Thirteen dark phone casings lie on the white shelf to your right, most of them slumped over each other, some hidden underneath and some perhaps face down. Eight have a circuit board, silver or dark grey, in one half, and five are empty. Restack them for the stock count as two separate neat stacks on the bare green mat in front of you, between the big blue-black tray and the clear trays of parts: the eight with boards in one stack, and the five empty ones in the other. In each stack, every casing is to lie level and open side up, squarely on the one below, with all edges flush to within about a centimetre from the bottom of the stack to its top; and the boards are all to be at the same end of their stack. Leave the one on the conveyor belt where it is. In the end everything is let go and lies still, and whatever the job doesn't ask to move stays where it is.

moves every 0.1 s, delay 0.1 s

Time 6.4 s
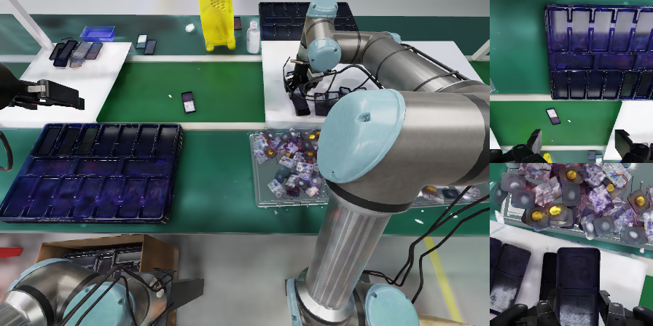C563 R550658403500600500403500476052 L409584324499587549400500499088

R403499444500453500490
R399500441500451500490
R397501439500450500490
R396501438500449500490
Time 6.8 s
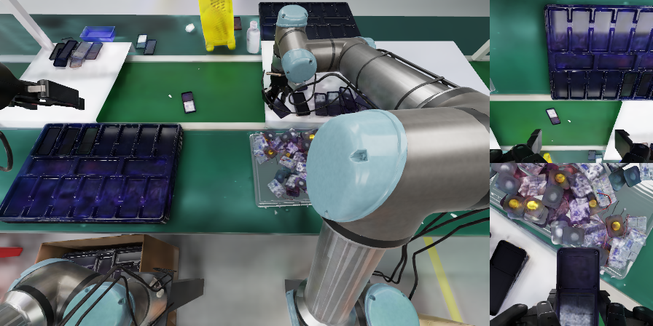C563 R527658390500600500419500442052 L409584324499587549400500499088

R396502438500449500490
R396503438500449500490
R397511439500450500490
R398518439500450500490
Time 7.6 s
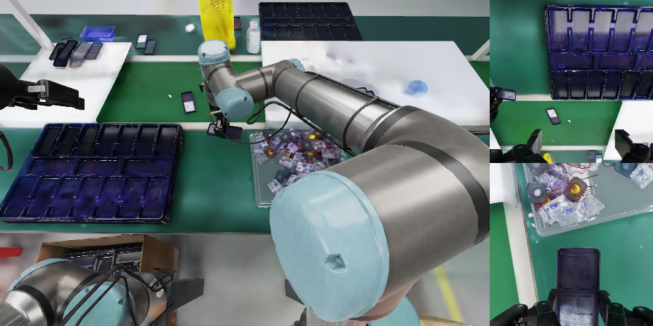C563 R480664363500600500486500401052 L409584324499587549400500499088

R474566483500488500490
R486563490500493500490
R493552494500497500490
R496542496
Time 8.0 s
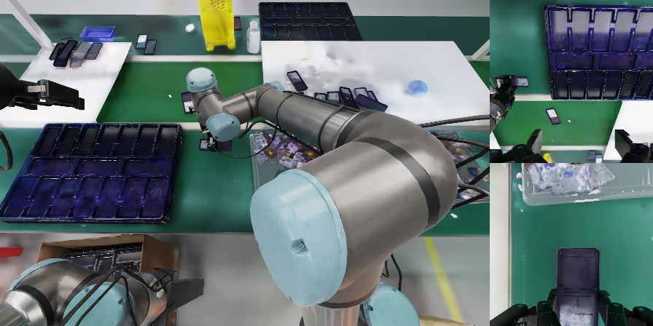C563 R472679358500600500499500400052 L409584324499587549400500499088

R498531497
R499523498
R499516498
R499512498
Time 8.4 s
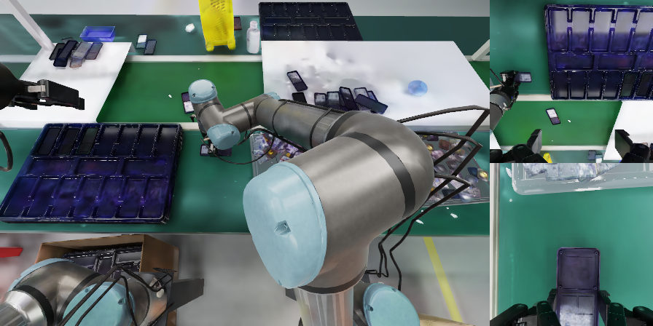C563 R472687358500600500500500400052 L409584324499587549400500499088

R499508498
R500506498
R500504498
R500504499
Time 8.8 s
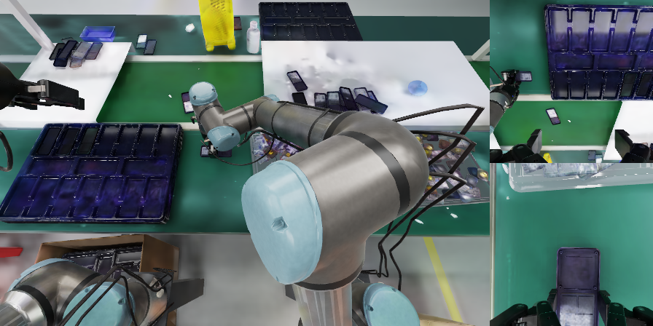C563 R472688358500600500500500400052 L409584324499587549400500499088

R500503499
R499502499
hold
hold
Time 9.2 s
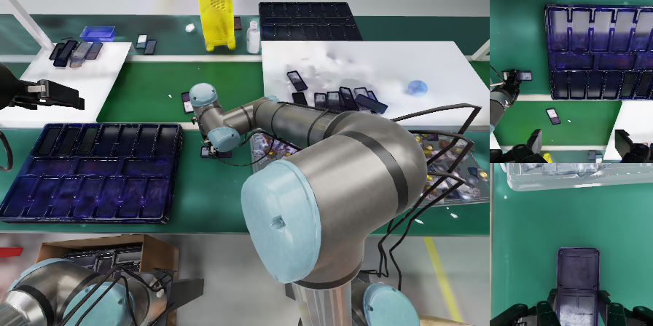C563 R472689358500600500500500400052 L409584324499587549400500499088

hold
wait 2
R500499501500500500528
R500499501500500500528
R500496501500500500528
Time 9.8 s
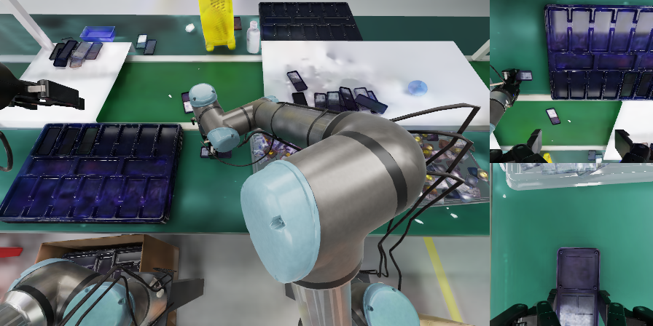C563 R472689357500600500500500400052 L409584324499587549400500499088

R500494501500500500528
R500482500500500500521
R500470500500500500507
R498452500
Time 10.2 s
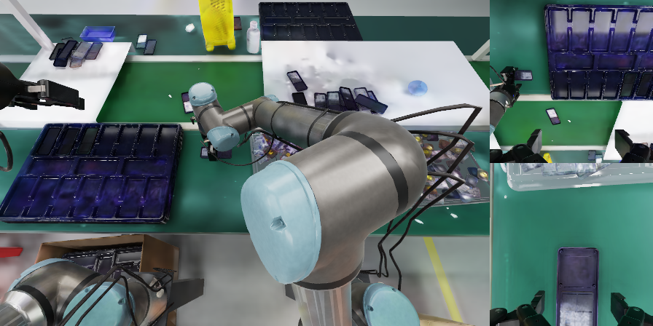C563 R472688357500600500500500400080 L409584324499587549400500499088

R495439500
R492436500
R489437500
R490451500
